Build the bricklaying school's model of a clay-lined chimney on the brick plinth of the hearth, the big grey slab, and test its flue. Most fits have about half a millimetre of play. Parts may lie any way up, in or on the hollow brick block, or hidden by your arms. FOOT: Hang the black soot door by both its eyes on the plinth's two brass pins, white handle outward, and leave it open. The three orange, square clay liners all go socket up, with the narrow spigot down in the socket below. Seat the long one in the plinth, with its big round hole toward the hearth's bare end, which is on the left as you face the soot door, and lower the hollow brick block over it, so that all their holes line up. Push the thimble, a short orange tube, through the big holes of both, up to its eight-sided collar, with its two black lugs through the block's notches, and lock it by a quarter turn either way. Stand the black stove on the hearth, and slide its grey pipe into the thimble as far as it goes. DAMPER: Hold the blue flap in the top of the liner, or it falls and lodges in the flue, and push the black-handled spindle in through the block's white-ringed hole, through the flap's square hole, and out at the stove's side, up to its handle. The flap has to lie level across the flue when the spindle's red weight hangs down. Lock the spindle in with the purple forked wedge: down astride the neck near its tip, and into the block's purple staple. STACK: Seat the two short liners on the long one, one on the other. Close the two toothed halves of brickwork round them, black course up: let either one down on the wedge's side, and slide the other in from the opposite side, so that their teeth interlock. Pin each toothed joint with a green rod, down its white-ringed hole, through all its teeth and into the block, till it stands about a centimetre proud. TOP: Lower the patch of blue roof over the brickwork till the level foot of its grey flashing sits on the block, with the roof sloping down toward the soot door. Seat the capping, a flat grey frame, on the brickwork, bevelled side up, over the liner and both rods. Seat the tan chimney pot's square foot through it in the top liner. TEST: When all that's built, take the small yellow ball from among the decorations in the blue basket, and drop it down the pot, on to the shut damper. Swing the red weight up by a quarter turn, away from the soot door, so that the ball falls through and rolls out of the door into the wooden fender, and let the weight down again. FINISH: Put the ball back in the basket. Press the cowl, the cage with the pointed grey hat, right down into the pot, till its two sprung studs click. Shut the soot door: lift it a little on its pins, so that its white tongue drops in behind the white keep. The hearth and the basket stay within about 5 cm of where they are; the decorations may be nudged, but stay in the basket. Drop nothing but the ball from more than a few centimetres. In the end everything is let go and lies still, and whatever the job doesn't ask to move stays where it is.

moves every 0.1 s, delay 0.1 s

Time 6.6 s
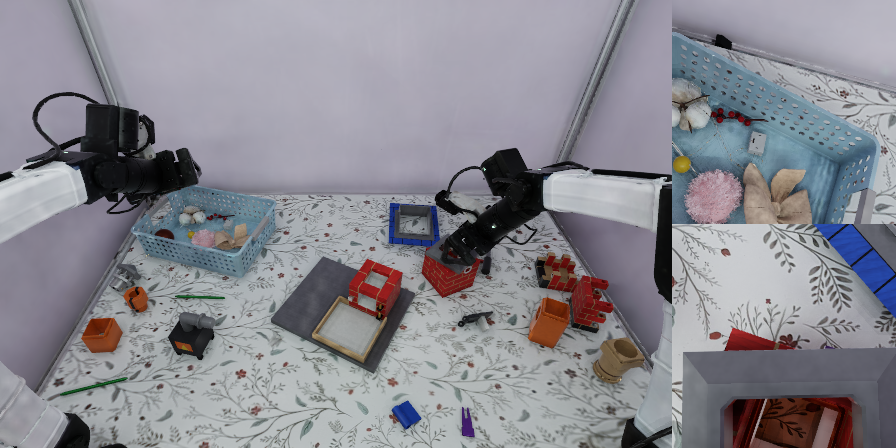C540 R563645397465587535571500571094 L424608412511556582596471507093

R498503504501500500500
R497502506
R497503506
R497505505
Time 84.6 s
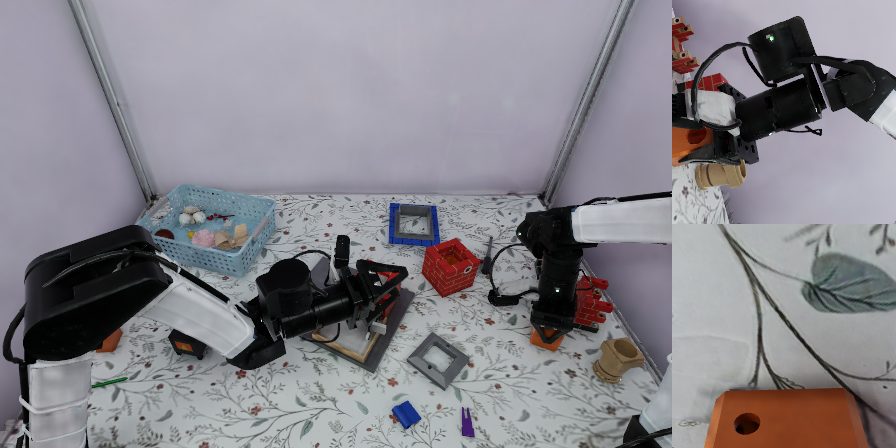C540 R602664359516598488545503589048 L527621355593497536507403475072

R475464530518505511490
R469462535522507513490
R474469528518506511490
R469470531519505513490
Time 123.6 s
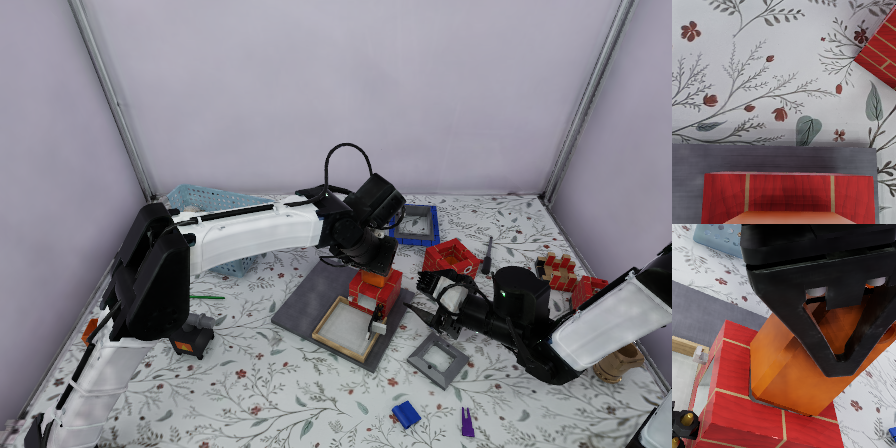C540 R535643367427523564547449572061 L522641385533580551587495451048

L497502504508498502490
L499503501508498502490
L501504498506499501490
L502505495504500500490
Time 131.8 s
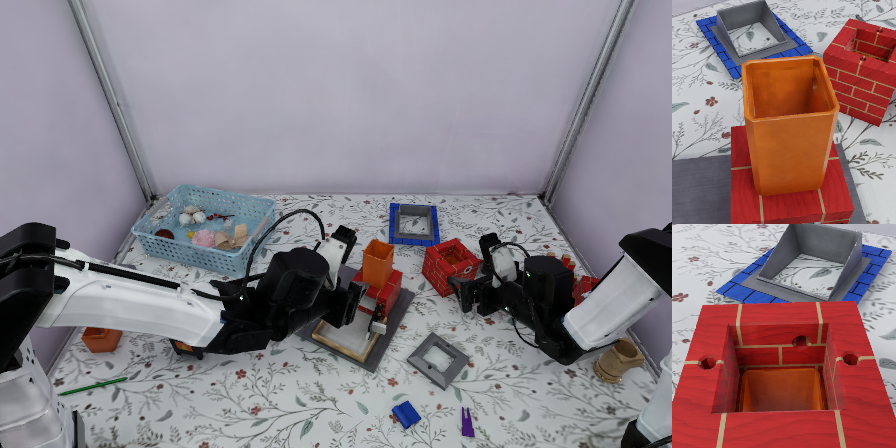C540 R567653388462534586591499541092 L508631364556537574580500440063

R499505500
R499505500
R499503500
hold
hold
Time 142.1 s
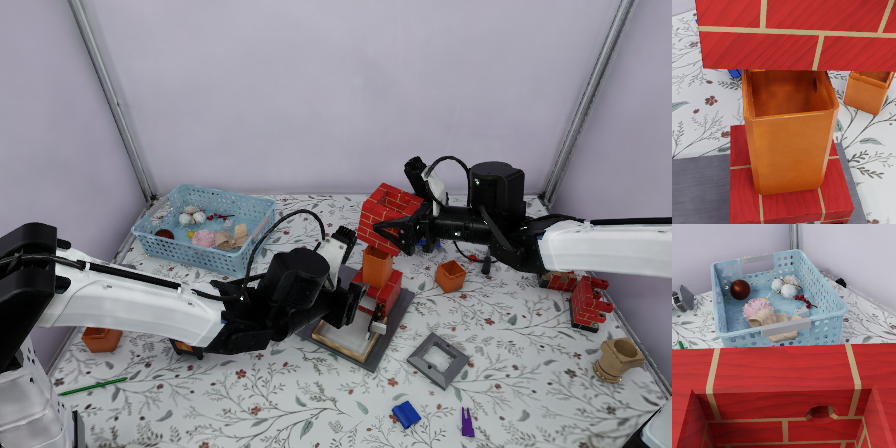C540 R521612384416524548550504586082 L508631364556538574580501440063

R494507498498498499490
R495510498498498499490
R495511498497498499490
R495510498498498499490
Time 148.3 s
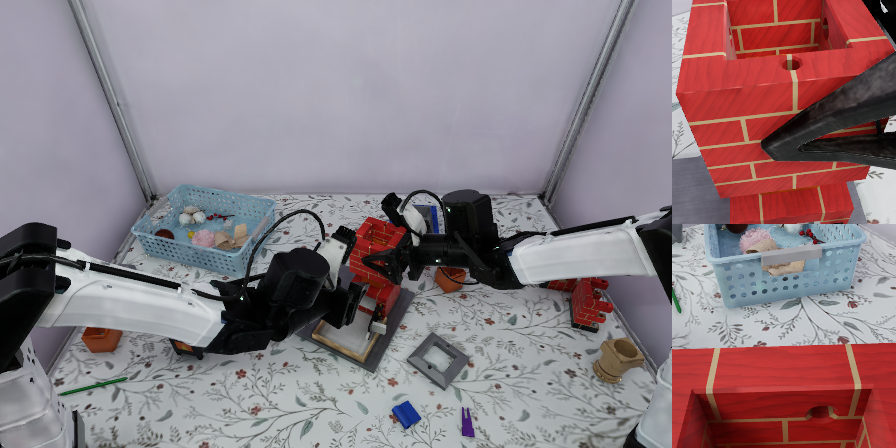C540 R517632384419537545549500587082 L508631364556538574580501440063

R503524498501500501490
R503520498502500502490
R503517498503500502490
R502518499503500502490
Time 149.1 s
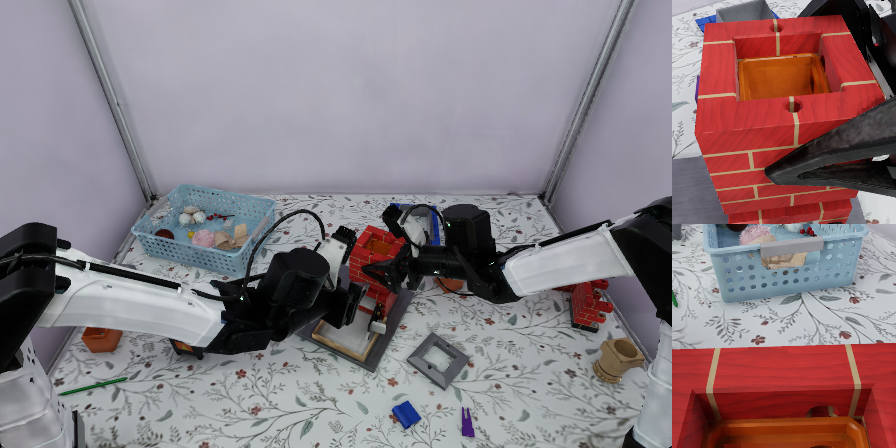C540 R518636384418534546549499587082 L508631364556538574580501440063

R502516499
R502516499
R502516499
R502516499
R502516499
R502516499
R502516499
R502516499
R502516499
R501511499500501498509
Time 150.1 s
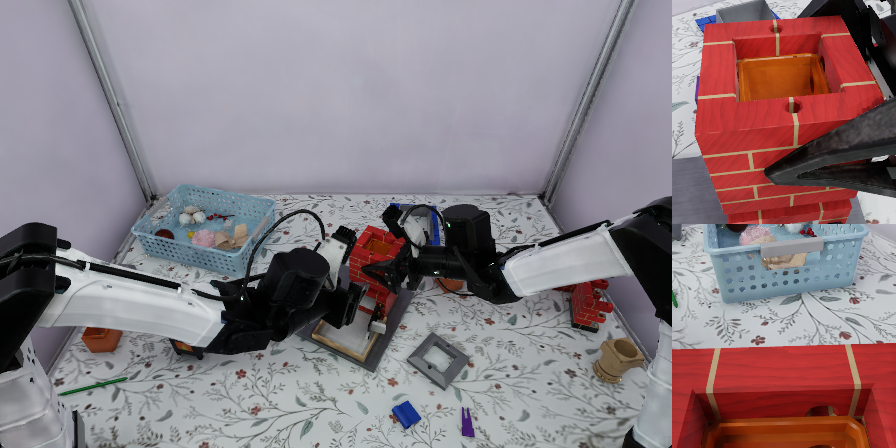C540 R518637384418534546549499587082 L508631364556538574580501440063

R501506498
R501507498
R501508498
R501510498
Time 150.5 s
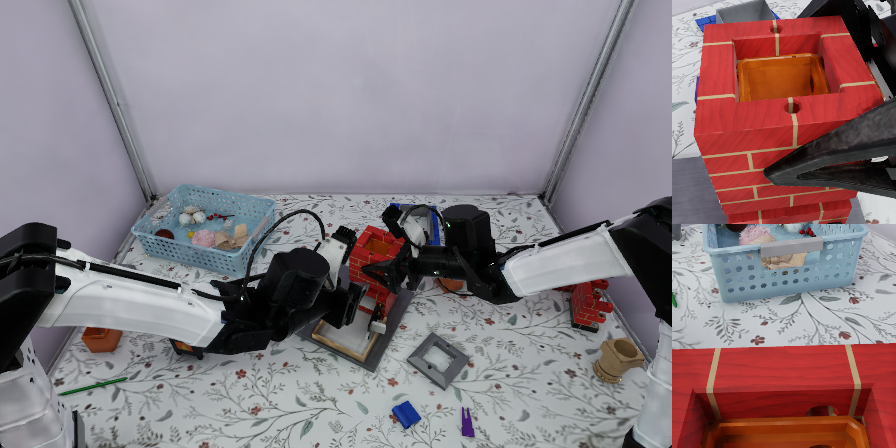C540 R517637384418534546549499587082 L508631364556538574580501440063

R501512498
R501514498
R501516498
R501512498
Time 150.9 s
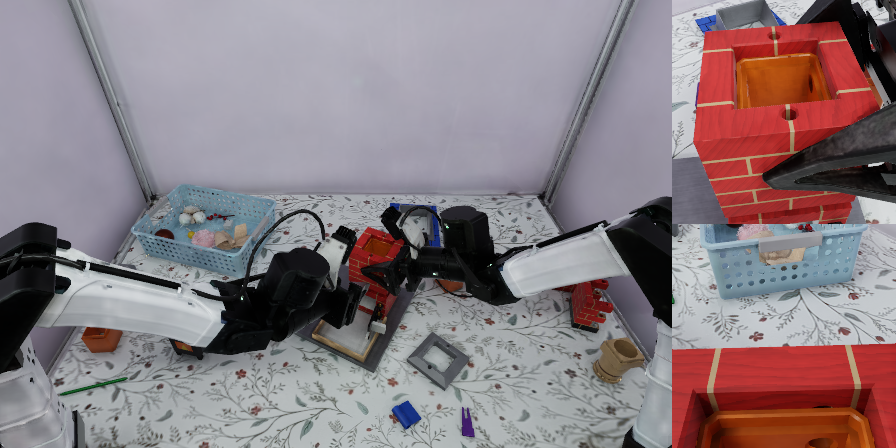C540 R517638384419535546549499587082 L508631364556538574580501440063

R501507498
R502504498
R502504498
R502504498
R502504498
R502504498
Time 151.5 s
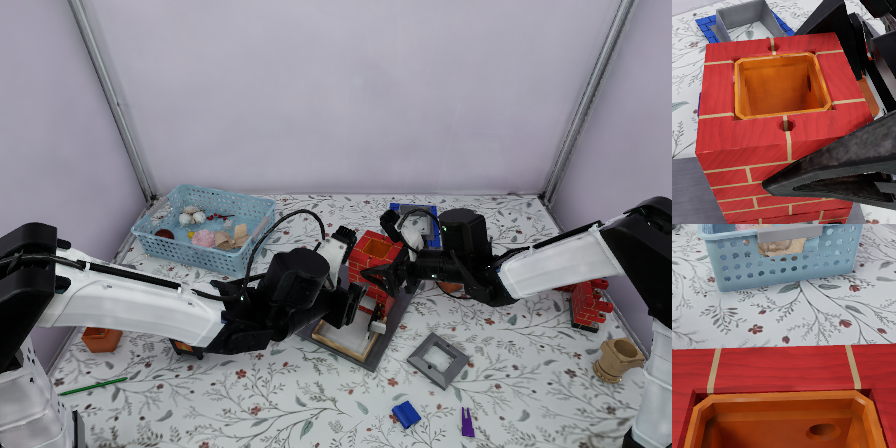C540 R517640384419535546549500587082 L508631364556538574580501440063

R502504498
R501504498
R501504498
R501504498
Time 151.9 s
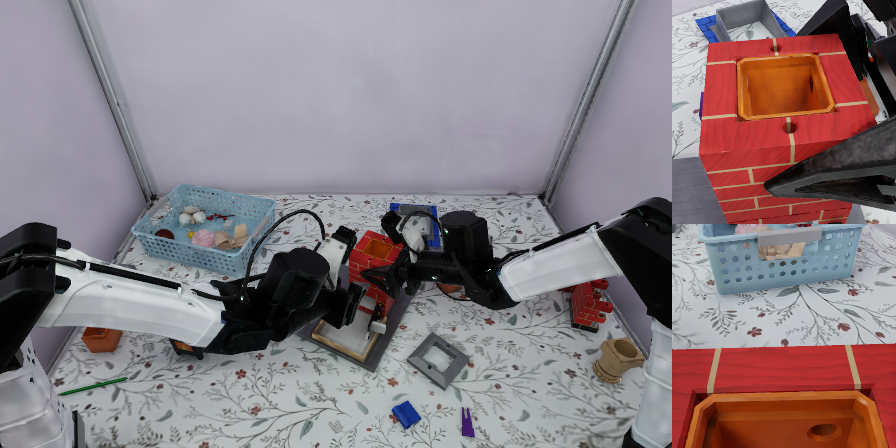C540 R517640384418534547549498587082 L508631364556538574580501440063

R501504498
R501504499
R501504499
R501504499
R501504499
R501504499
R501503499
R500502499499500499514
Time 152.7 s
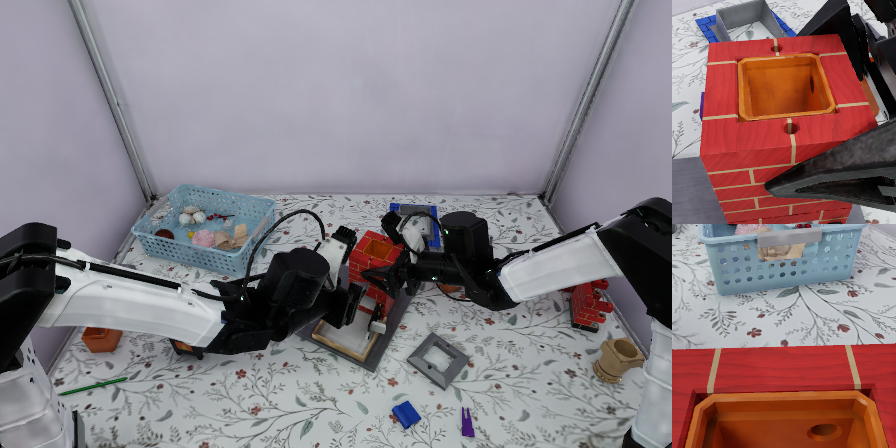C540 R517640383418534547549498587082 L508631364556538574580501440063

R500501499500500500511
R500501499499500500508
hold
R503502497
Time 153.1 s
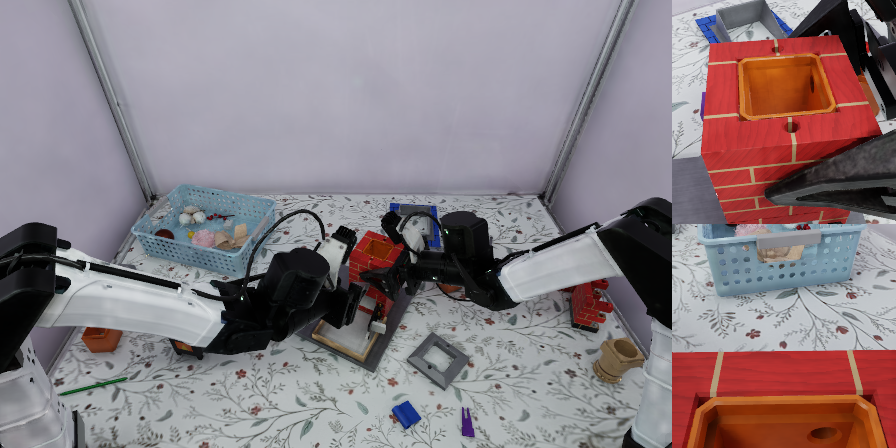C540 R517640384418533547549497587092 L508631364556538574580501440063

R506501495498499500500
R513499491
R518494488
R521486486
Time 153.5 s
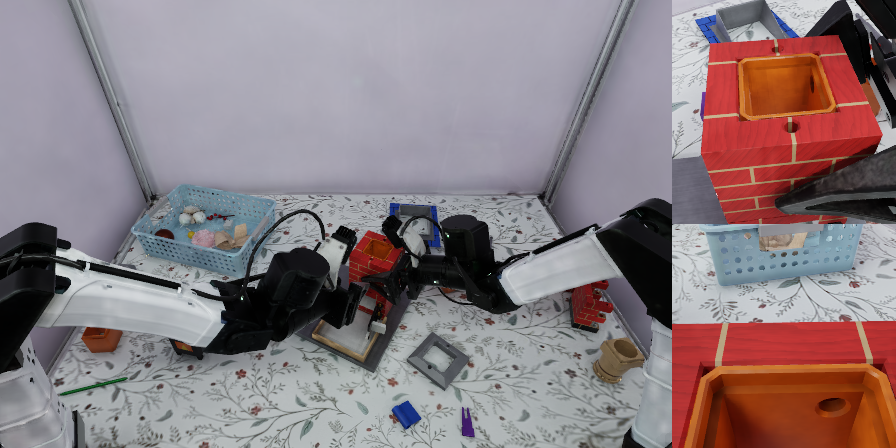C540 R519642382419535547549498587092 L508631364556538574580501440063

R523478489
R520480491
R516487492499500501500
R510496492 L492505501497497500500
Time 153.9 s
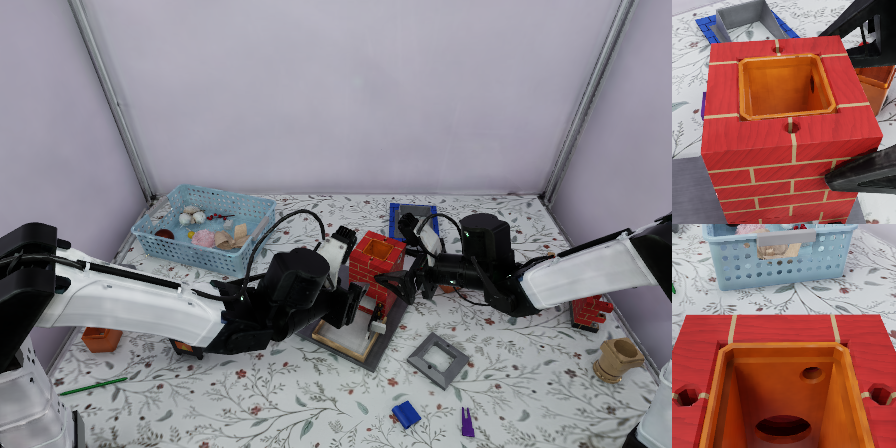C540 R524637380419532548550496587092 L508631364556538574580501440063

R506501493496499499500 L484510503494493501500
R504501495496499499500 L470514504490488502500
R504500496497499499500 L457518503487484503500
R504500496497499500500 L444516504486480503500
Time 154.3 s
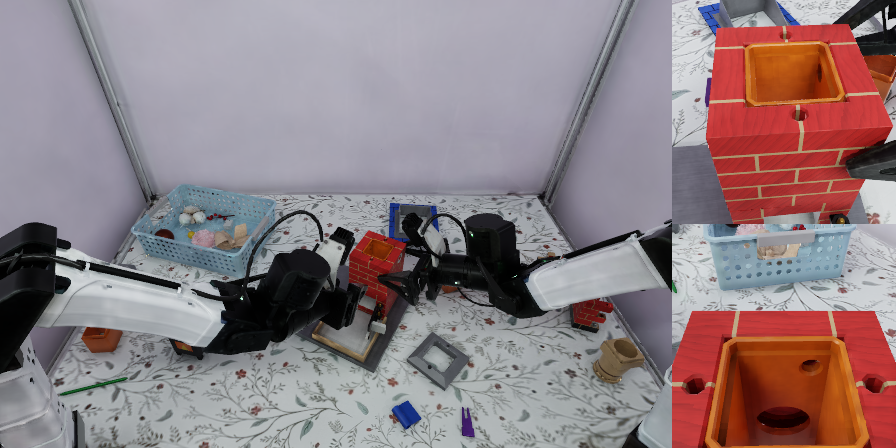C540 R526636379419533548550496587092 L506633364553541574582498443063

R504499496497499500500 L437512505486478503500
R503499497 L445509504489481502500
R503499497 L445511503488481503506
R501501498 L443515502487481504506
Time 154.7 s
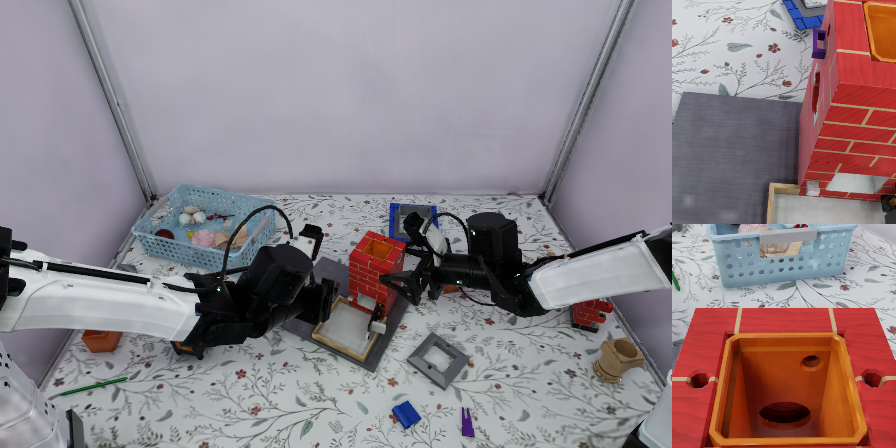C540 R526636378419533547549497587092 L493634366541549577590492457064

R501502499 L446515502488482504500
L442514501488481504500
L441513500487480504500
L445513499488482504500
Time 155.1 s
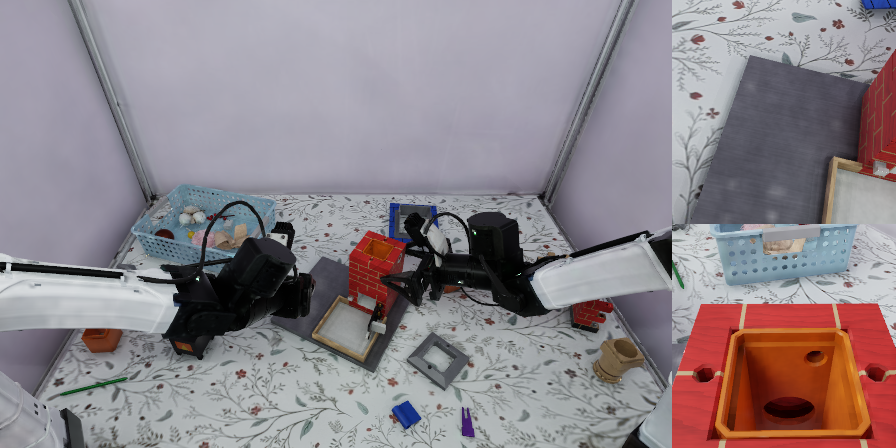C540 R527636378418534547549498587092 L481636367530557576595488471068

L443512499488481504505
L442513498487481504505
L447513497488483504500
L445513497487483504500
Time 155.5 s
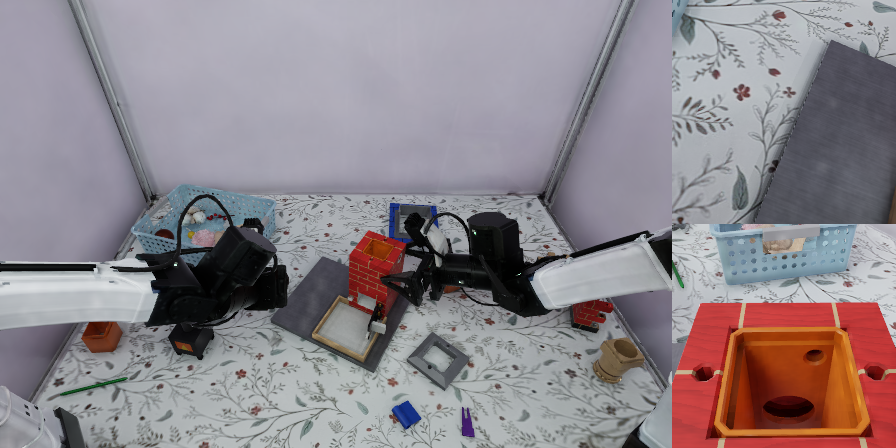C540 R527636378418534547549498587092 L468636369517564575598486489073

L446513495486483503500
L451512494487485503500
L450511494486484502500
L451509494486484502500
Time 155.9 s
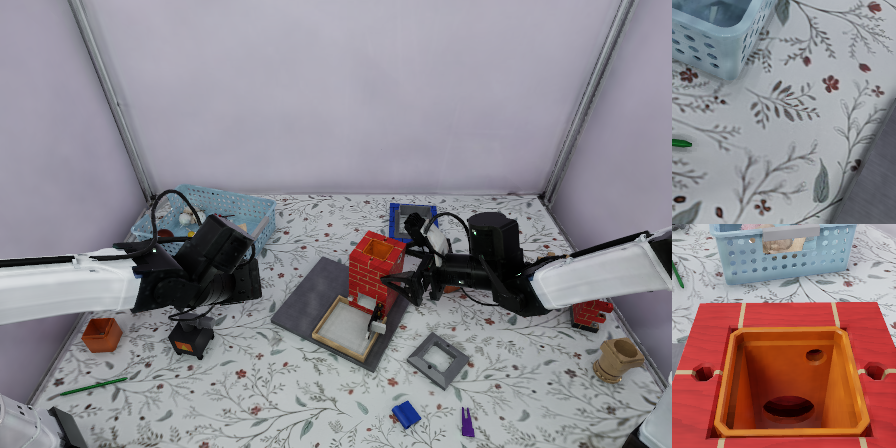C540 R527636378418534547549498587092 L454639371505572570599487506073

L456507495487486502500
L455504496488485501500
L455501496488485500500
L459501496489486500500
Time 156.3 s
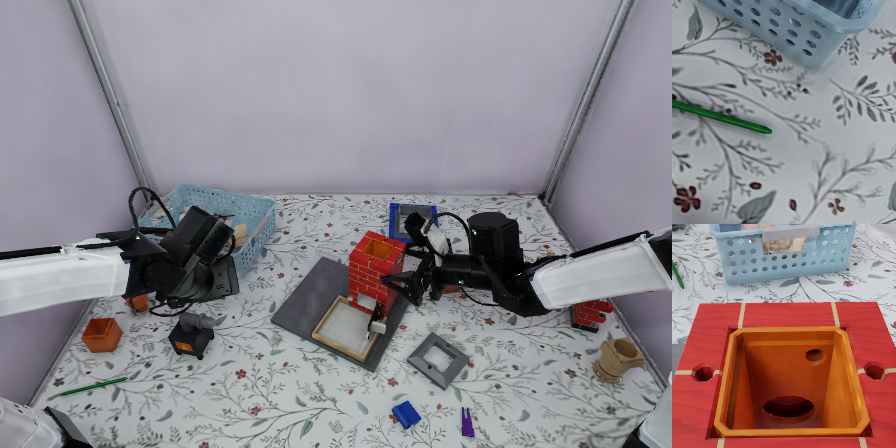C540 R527636378418534547549498587092 L442641372494579561597490522073

L457501496488485500500
L457502495488485501500
L459502495488485501500
L456505495487484501500
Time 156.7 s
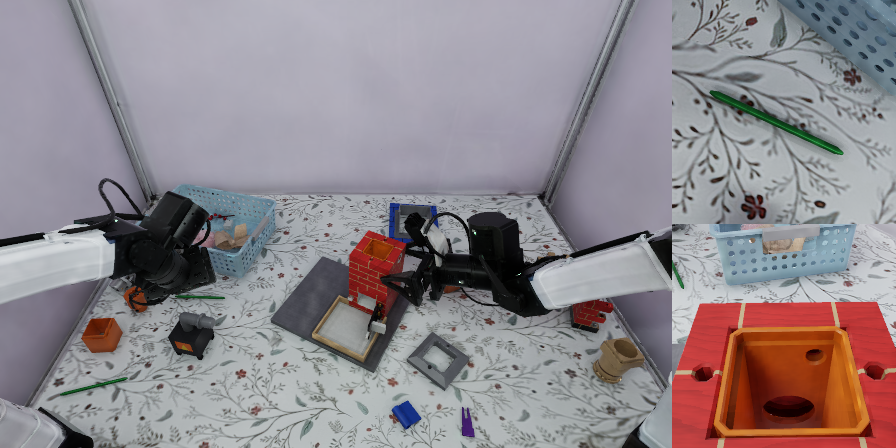C540 R527636378418534547549498587092 L429641374486583554592491538073

L456508495485484501500
L458508494486485501500
L461507497488486501500
L466507497490488500500
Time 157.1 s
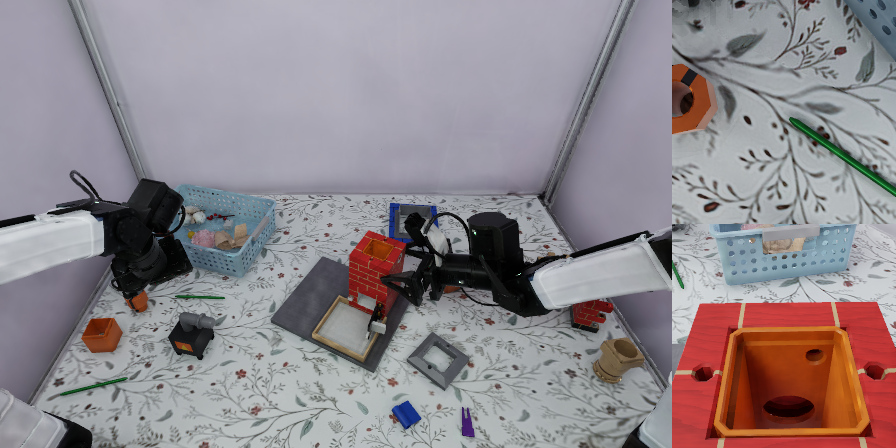C540 R527636378418534547549498587092 L416641376478587544585495553073

L469506500492489500500
L475506498493492500500
L481507497493494501500
L485507497494495501500
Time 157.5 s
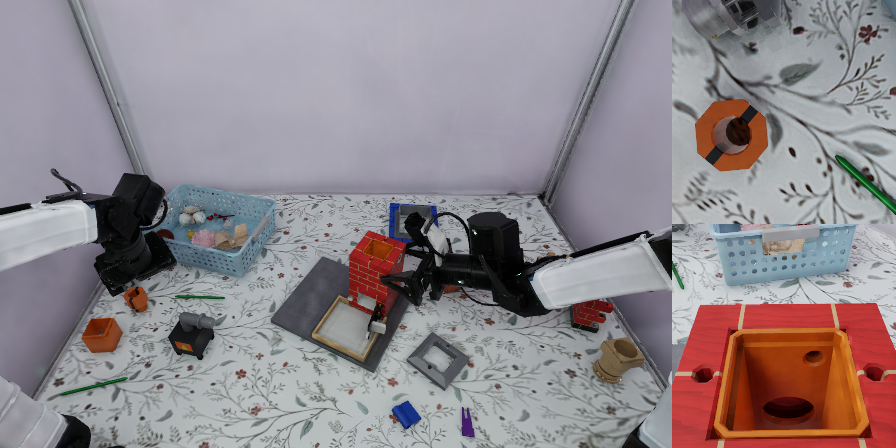C540 R527636378418534547549498587092 L407643379474589537578497562073

L486507497494496501500
L486507497495496501500
L487506497495497500500
L491504497496498500500
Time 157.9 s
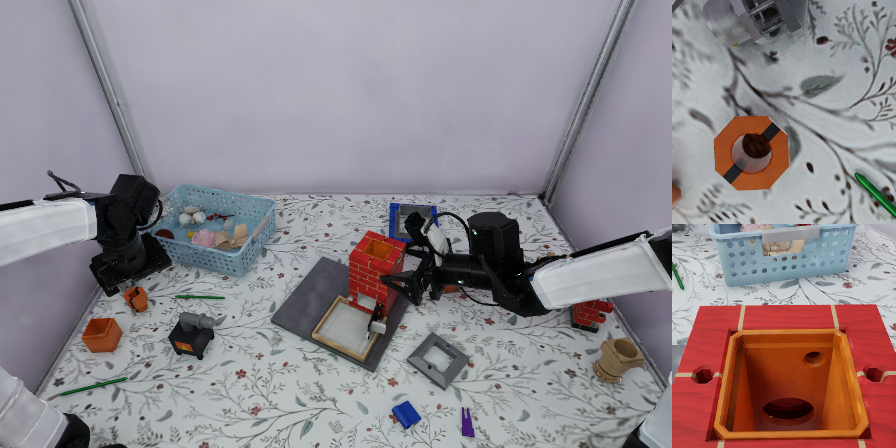C540 R527636378418534547549498587092 L404645379472590534576498565073

L493505496496499500500
L494506495495499501500
L495507494495499501500
L495506494495499501500
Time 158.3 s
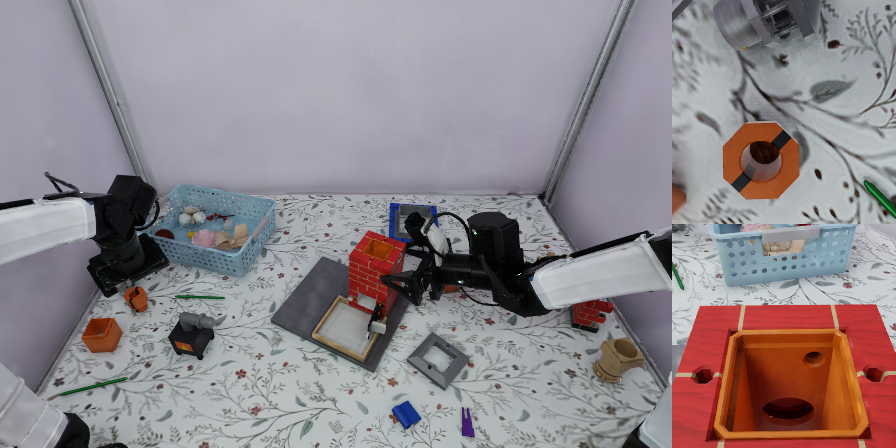C540 R527636378418534547549498587092 L403646379472590532574499567073

L495504494496500501500
L495502494497500501500
L495502494497500501500
L495502494497500501500
L495502494496500501500
L496502494496500501500
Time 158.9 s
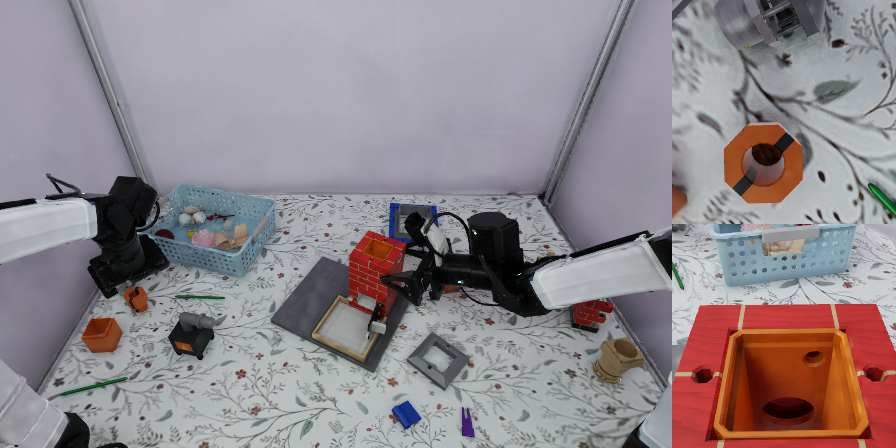C540 R527636378418534547549498587092 L402647379472591532574500567073

L498503494497500501500
L499502495
L499502497
L499501497
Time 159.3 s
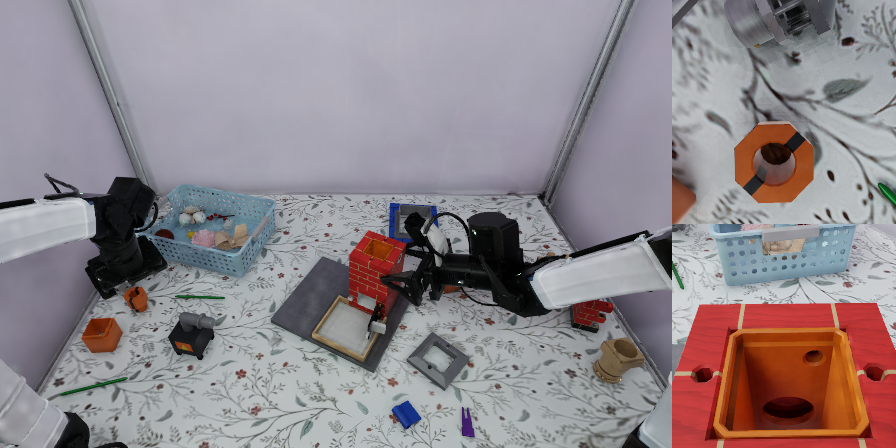C540 R527636378418534547549498587092 L402647378472591530574501567073

L500501498
hold
hold
hold
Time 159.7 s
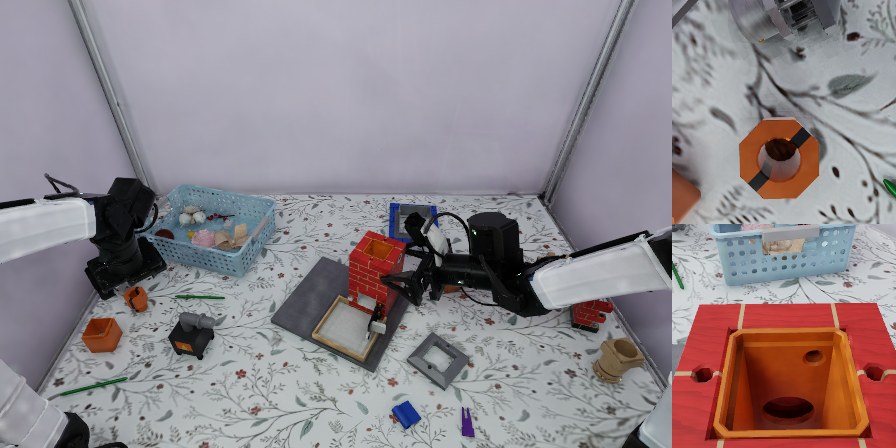C540 R527636378418534547549498587092 L402647378472591529574502567073

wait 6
R499499501
R499498501501501499500
R498494502502502499500
R496489502503502500500
R494483502504502500500
R493476503506502501500
R491470503507502501500
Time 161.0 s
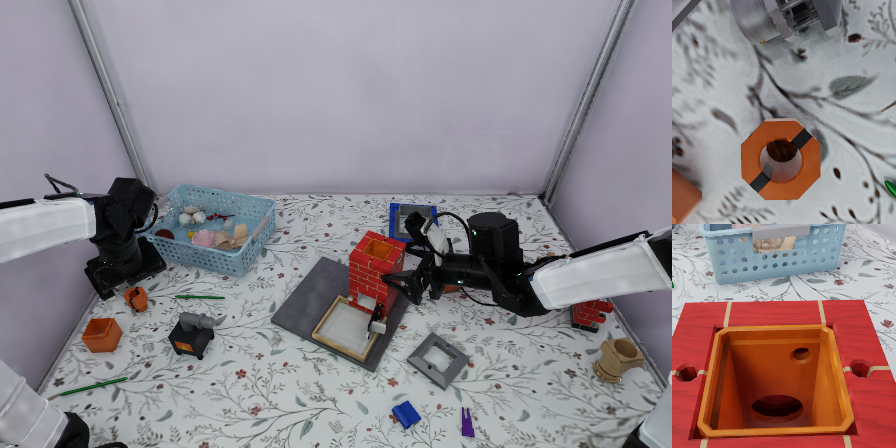C540 R527636379420534549551497586092 L401647378471591529574502567073

R490464503508501502500
R489458504509502503500
R490455504510502503500
R490456502510502503500
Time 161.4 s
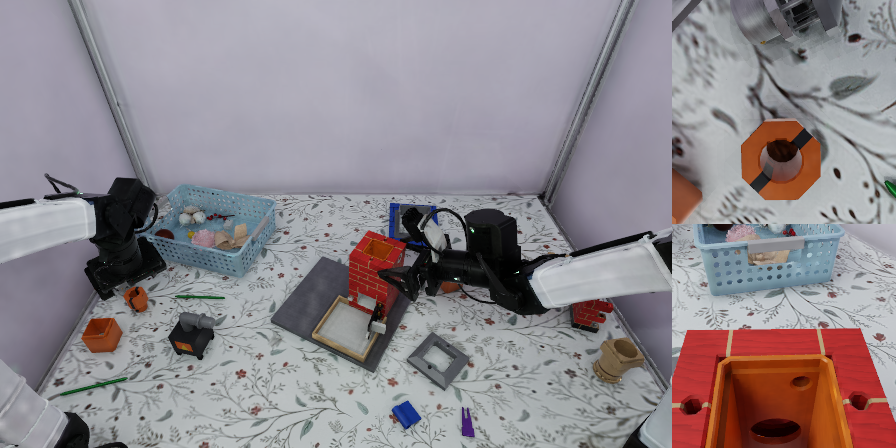C540 R525633380421532552553494585092 L401647378471591529574502567073

R491457502509502503500
R492458502509502503500
R492458501509502502500
R492458500509502502500
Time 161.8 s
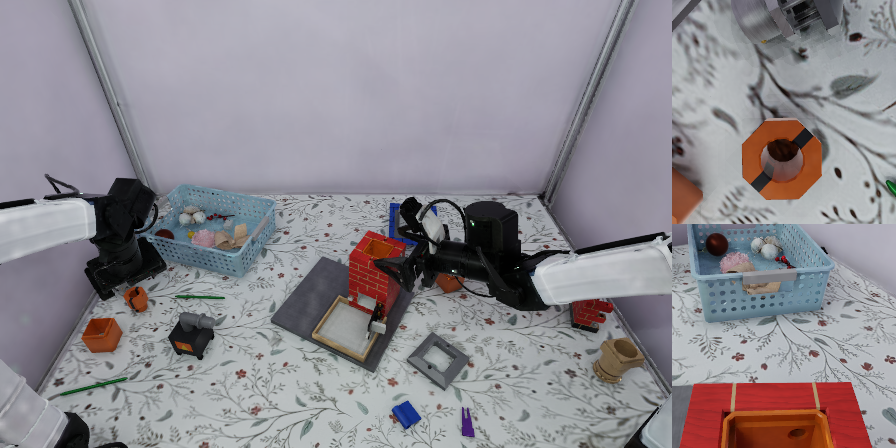C540 R524626380421528555555490583092 L401647378471591529574502567073

R492457499509502502500
R493457499509503503500
R494457500509503502500
R494455500510504502500
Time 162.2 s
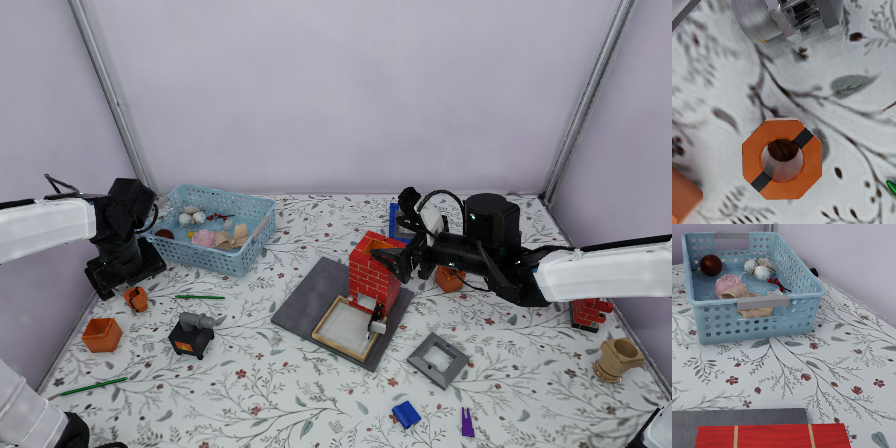C540 R522620380422524558556487582092 L401647378471591529574502567073

R494453499510505503500
R494449498511506503500
R495446497512507503500
R497440498513509504500
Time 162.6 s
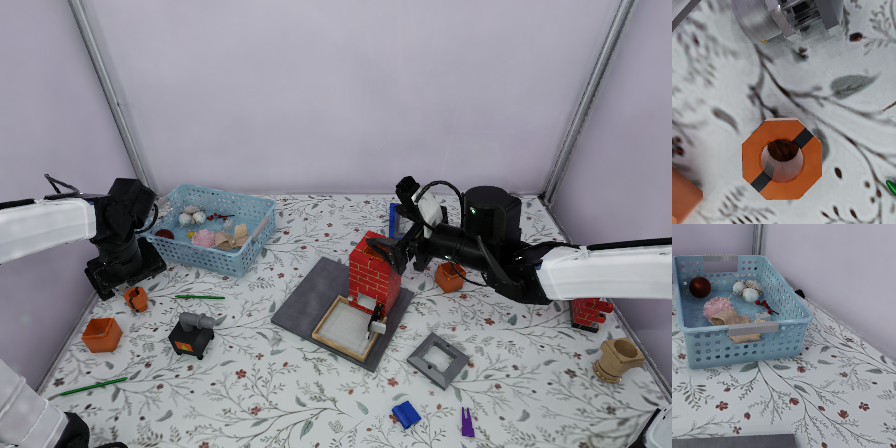C540 R520613380424519562560483578092 L401647378471591529574502567073

R499436498513512504500
R501433496514515505500
R502431494514517505500
R504440494512515505500
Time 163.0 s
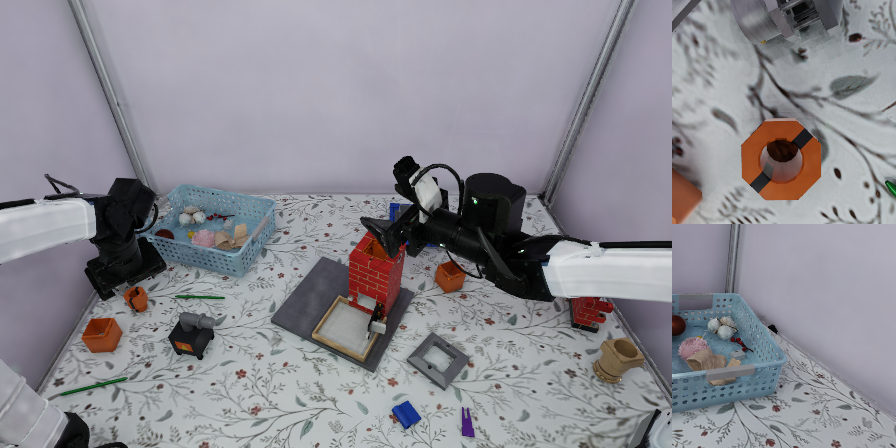C540 R518600380430510570567478571092 L401647378471591529574502567073

R505441491511517506500
R505441488511519507500
R504446487510518506500
R500451481509519507500
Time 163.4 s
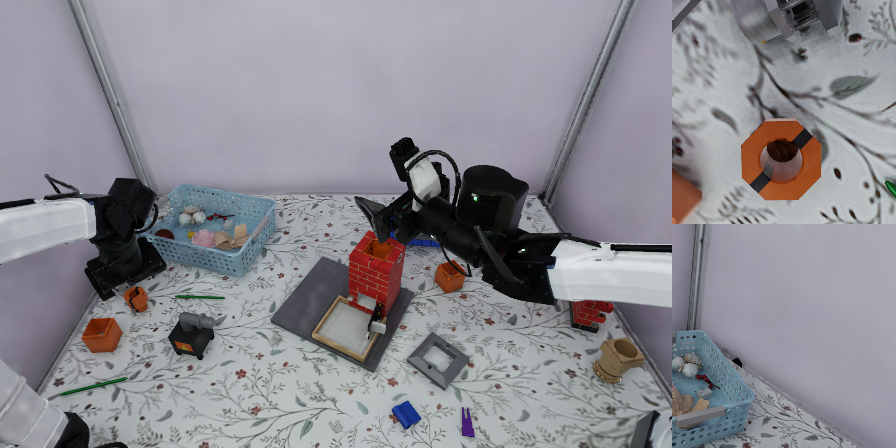C540 R515589377439501579577476559092 L401647378471591529574502567073

R499457479508521507500
R492474476506521506500
R486489476504519504500
R488502485502517502500
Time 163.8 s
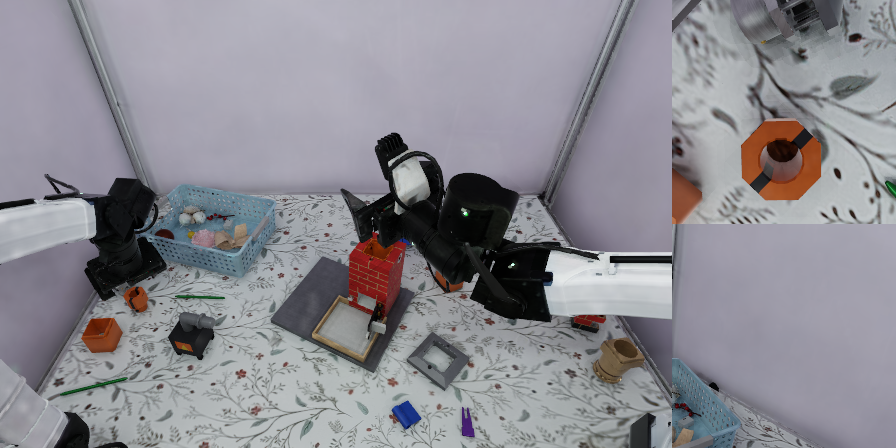C540 R510582369450494587585476547092 L401647378471591529574502567073

R490513489500515499500
R491513488501513499500
R488514485501511499500
R489508487501508500500
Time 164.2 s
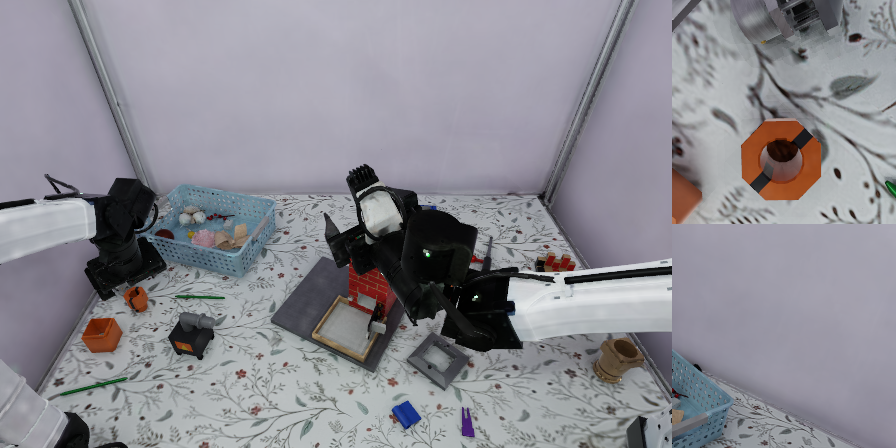C540 R505591364460497592589473537092 L401647378471591529574502567073

R490513487501507499500
R491516488501507498500
R489520486501507497500
R488529483500506495500
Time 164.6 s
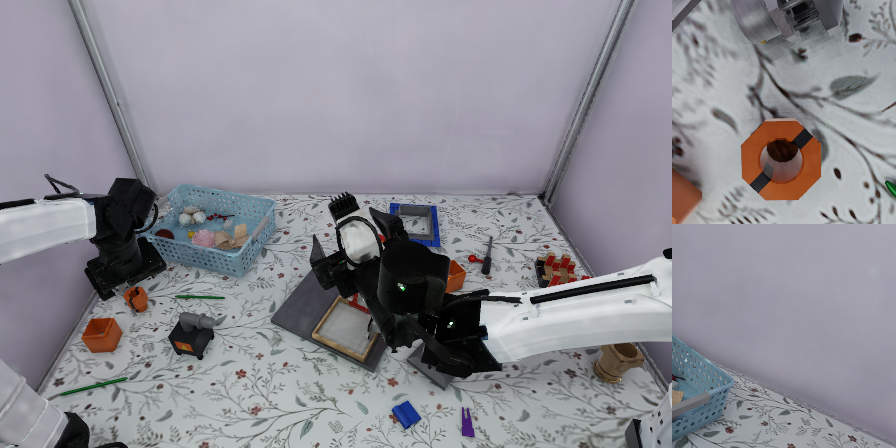C540 R501599361465498594590470533092 L401647378471591529574502567073

R490532483500506494500
R494524487500505495500
R496527487500506495500
R497532486500506494500
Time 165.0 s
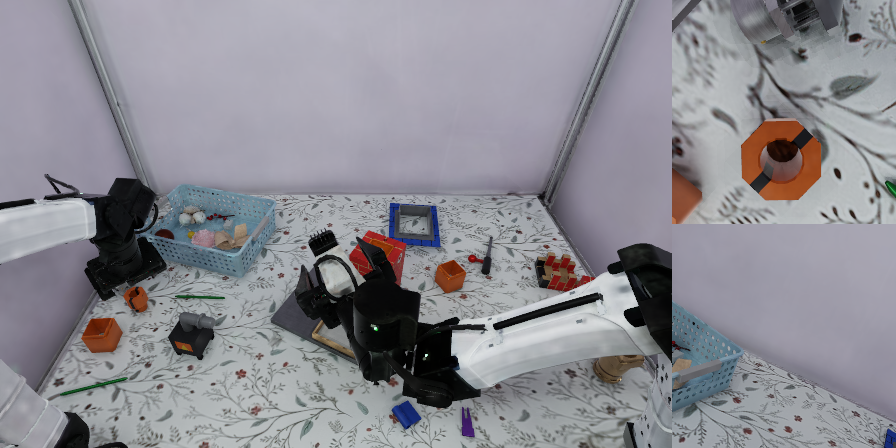C540 R497610356468501595589466530092 L401647378471591529574502567073

R498537484500506493500
R498540483500505491500
R501537484501506492500
R503533486501506493500
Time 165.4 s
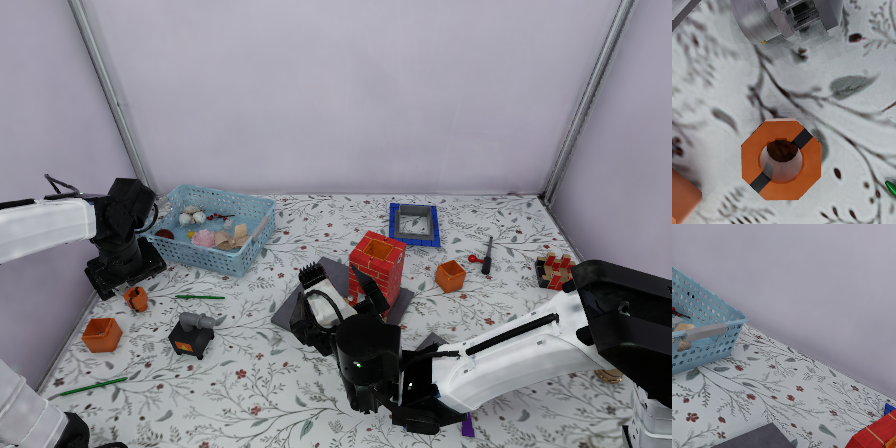C540 R495622352472504596587460527092 L401647378471591529574502567073

R505533485501506493500
R506534485501506493500
R507532486501505493500
R507529487501505493500
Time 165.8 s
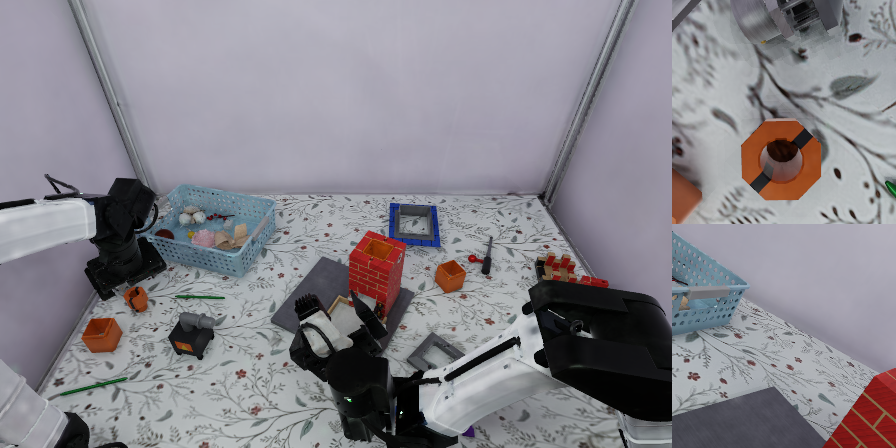C540 R495633348476505597586454524092 L401647378471591529574502567073

R507523489501504494500
R505517490501503495500
R505514491501503495500
R504513492501502495500
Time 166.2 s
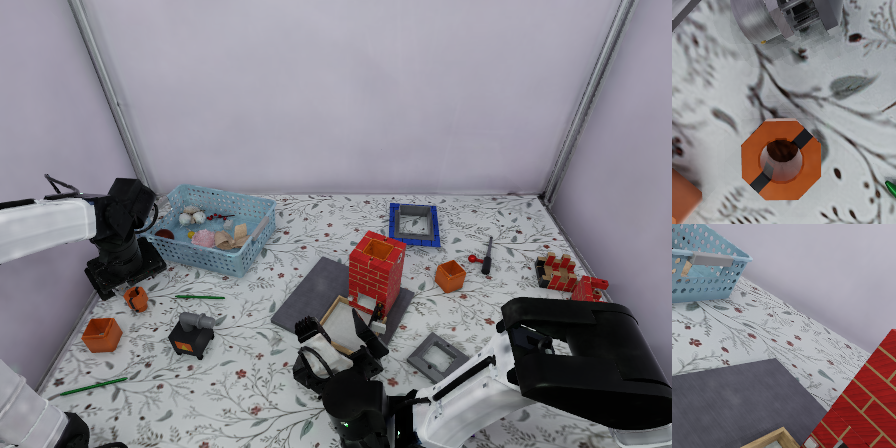C540 R497641346478506597584450522092 L401647378471591529574502567073

R504512493501502495500
R504511493501502495500
R503507494501502496500
R503507494501501495500
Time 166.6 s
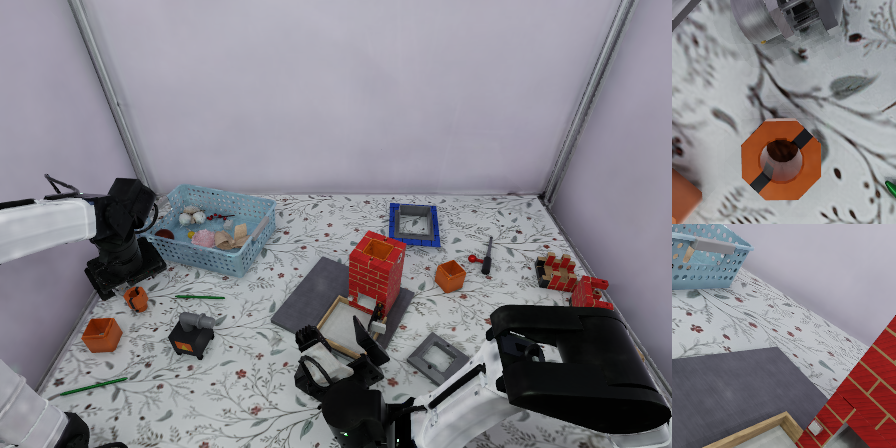C540 R497644345479506598583449521092 L401647378471591529574502567073

R503508494501501495500
R503508494501501495500
R502507494501501495500
R502504494501501495500
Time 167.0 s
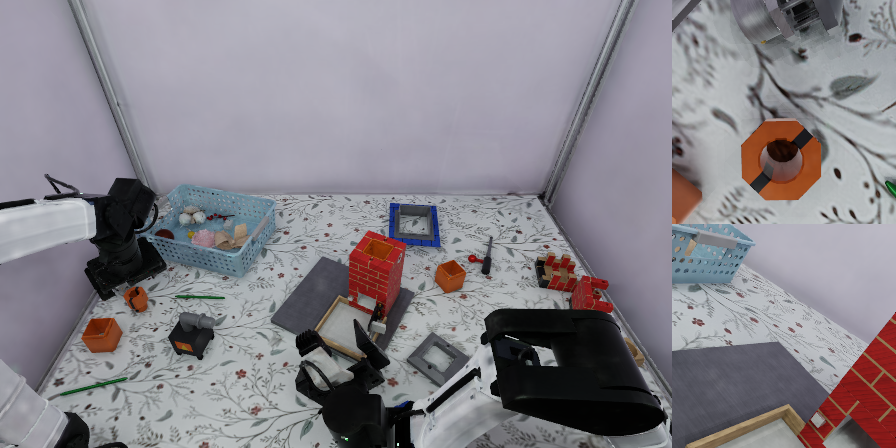C540 R497646345479506598582448521092 L401647378471591529574502567073

R502502495501501496500
R502501496501501496500
R502501496501501496500
R502502496501501496500
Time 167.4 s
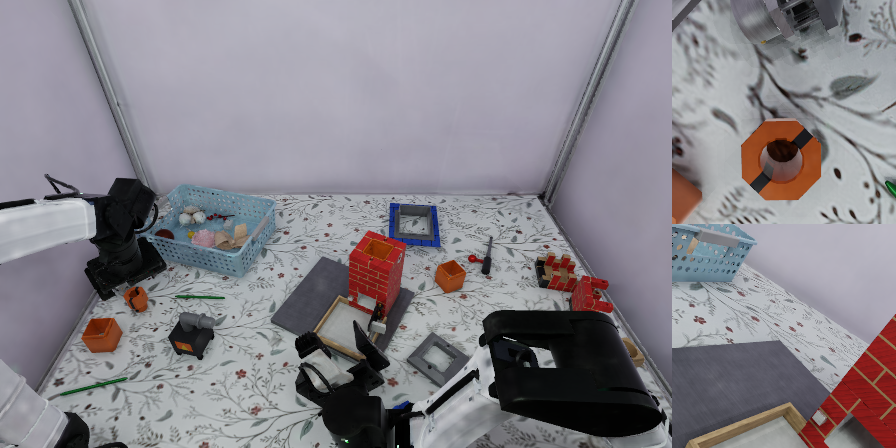C540 R497646344479506597582447521092 L401647378471591529574502567073

R502502496500501497500
R502502497
R502502499
R501502500
